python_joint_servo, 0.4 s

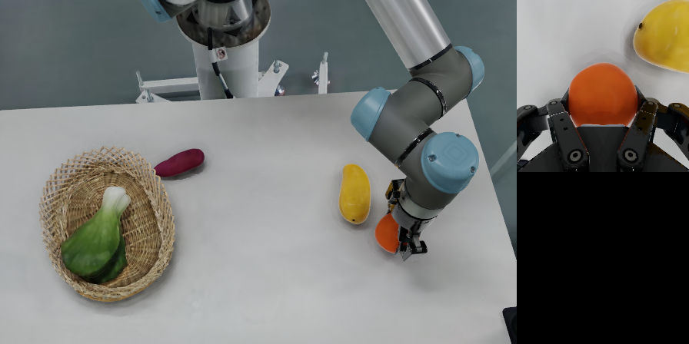R joints 154 -127 -84 -60 89 124, 427 561 38, 0 0 -100, -87 -49 0, 71. Camera 845 447 956, -42 -17 -89, -39 92 1
arm.servo_j([2.684, -2.212, -1.462, -1.042, 1.561, 2.166])
arm.gripper.move(0.071)

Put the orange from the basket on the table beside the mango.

arm.servo_j([2.685, -2.219, -1.471, -1.025, 1.561, 2.166])
arm.gripper.move(0.088)
